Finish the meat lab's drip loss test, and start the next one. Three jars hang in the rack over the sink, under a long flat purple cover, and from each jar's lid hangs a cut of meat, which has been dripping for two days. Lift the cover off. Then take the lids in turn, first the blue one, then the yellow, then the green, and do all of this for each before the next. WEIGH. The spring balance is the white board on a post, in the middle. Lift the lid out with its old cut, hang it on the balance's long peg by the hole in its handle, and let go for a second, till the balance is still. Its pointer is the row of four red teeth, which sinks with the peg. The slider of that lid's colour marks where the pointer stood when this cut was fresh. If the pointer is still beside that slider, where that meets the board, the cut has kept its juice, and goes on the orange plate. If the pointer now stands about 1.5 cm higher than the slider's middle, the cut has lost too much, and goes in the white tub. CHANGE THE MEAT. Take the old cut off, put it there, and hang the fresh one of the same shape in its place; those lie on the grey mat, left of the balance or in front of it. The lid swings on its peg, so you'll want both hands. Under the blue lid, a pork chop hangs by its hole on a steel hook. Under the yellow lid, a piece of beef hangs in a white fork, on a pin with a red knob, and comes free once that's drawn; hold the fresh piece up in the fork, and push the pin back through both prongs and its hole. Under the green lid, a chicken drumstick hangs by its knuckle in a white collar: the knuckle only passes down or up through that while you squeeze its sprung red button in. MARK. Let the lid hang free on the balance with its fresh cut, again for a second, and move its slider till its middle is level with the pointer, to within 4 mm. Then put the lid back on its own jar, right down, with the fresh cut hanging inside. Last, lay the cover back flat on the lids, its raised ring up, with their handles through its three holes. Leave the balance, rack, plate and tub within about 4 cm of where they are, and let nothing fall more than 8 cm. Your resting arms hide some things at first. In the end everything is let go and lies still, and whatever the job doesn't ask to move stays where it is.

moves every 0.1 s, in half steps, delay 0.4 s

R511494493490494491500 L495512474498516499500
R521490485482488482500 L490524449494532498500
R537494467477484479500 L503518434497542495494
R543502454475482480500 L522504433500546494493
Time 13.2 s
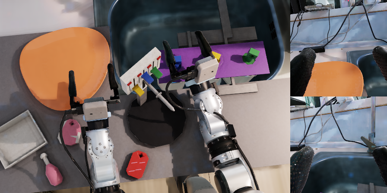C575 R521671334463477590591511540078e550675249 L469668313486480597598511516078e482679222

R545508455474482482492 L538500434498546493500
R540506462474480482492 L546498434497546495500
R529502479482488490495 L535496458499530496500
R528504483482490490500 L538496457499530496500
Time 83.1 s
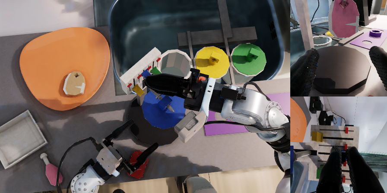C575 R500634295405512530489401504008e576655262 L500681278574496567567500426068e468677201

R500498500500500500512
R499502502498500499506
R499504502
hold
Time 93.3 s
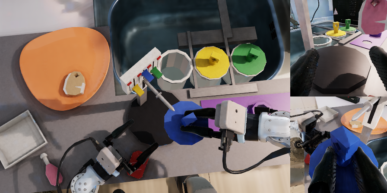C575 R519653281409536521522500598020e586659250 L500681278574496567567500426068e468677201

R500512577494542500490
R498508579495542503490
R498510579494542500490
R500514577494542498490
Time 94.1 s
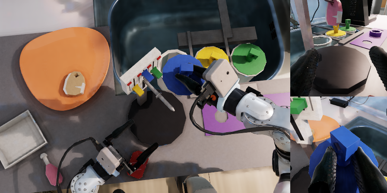C575 R518653308431536563568502573020e574660260 L500681278574496567567500426068e468677201

R506526558498534499490
R504542537501520498490
R503552520502510499490
R500558508
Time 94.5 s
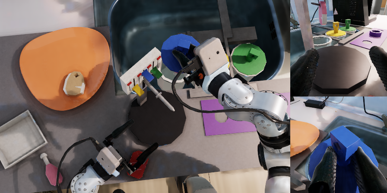C575 R519655320447537576582503557020e569660263 L500681278574496567567500426068e468677201

R497552503
R495542503
R495522503
R496518501
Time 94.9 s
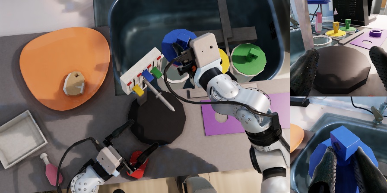C575 R520665326457539581589503546020e566663261 L500681278574496567567500426068e468677201

R496520501
R498522499
R498518501
R496514499
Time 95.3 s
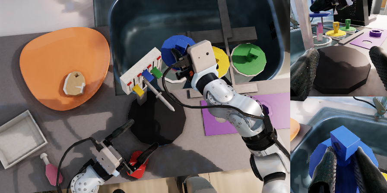C575 R520670326457539581589502546020e567665259 L500681278574496567567500426068e468677201

R496514499
R496516499
R498514501
R498508501
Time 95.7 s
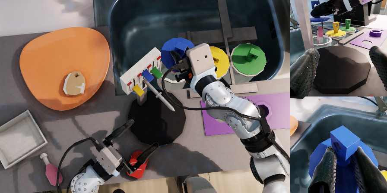C575 R520674326457539582589502546020e567667258 L500681278574496567567500426068e468677201

R496502499
R496500499
R496500499
hold
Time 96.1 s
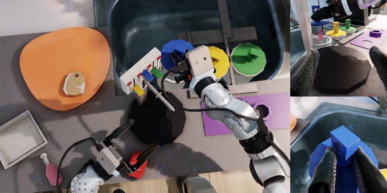C575 R520677326457539582589502546020e567667257 L500681278574496567567500426068e468677201

hold
R497500497
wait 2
R496496499
R496496499
hold
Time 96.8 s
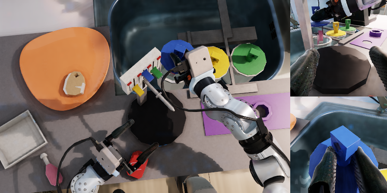C575 R520677326457539582589502546020e567668256 L500681278574496567567500426068e468677201

R498496499
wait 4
R500524500
R500548500
R502558501
R501554502
R501546502
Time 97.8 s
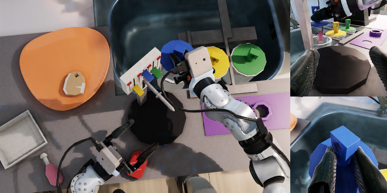C575 R519677326456538582589502546020e567668256 L500681278574496567567500426068e468677201

R501540502
R502528501
R500524500
R501522498
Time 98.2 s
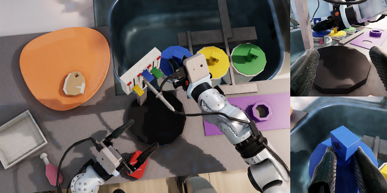C575 R519687326456538582589503546019e567670253 L500681278574496567567500426068e468677201

R501522498
R501520498
R500514500
R501514498
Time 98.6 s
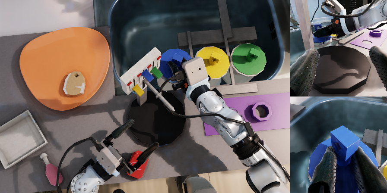C575 R519691326457537582589502546019e566671252 L500681278574496567567500426068e468677201

R501514496497500497521
R499514496495500496521
R501512496495500496514
R501510496
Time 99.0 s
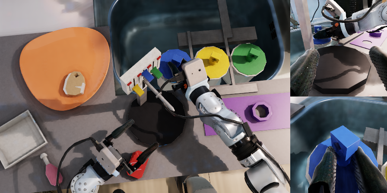C575 R519692326456536583589502546019e566672252 L500681278574496567567500426069e468677201

R499508498
R499506498
R499506498
R501498498
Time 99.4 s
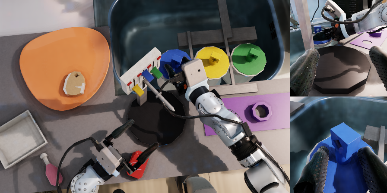C575 R519693326457537582589502546039e566672252 L500681278574496567567500426069e468677201

R499490498
R499490498
R500494500
hold
hold
